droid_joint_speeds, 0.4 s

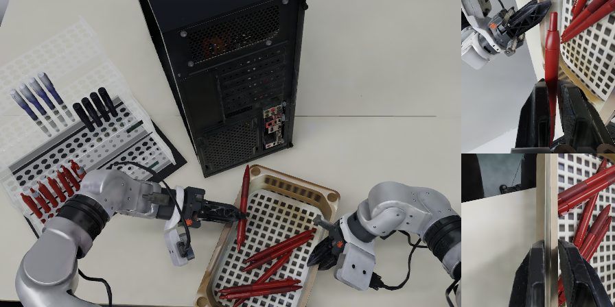R joints -69 -59 75 20 15 -63 63, 213 -76 76, -33 56 -76, 29 83 49, 9. L joints -89 68 -92 18 53 -59 42, 271 55 143, -1 -92 -39, 21 38 -90, 8. Camera 20 3 868, 45 8 -89, 5 -100 -7

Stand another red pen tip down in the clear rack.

[0.00, 0.00, 0.00, 0.00, 0.00, 0.00, 0.00, 1.00, 0.67, 0.27, -0.03, -0.17, -0.61, 0.34, 0.42, 1.00]
